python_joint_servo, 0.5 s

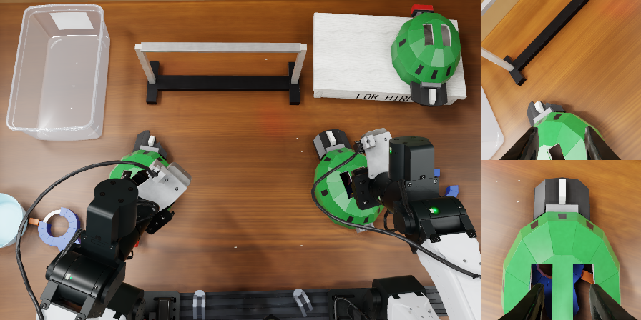R joints 4 55 38 -41 -3 -10, 248 -216 126, 51 11 -85, 26 -97 3, 33. L joints -19 35 34 -36 -2 31, 229 171 190, 75 -25 -61, -57 -71 -42, 33. Camera 30 32 894, 31 -1 -95, -2 -100 0
right.servo_j([0.075, 0.965, 0.667, -0.709, -0.048, -0.170])
right.gripper.move(0.033)
left.servo_j([-0.330, 0.617, 0.591, -0.634, -0.040, 0.544])
left.gripper.move(0.033)

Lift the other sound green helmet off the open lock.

right.servo_j([0.076, 1.028, 0.668, -0.712, -0.051, -0.164])
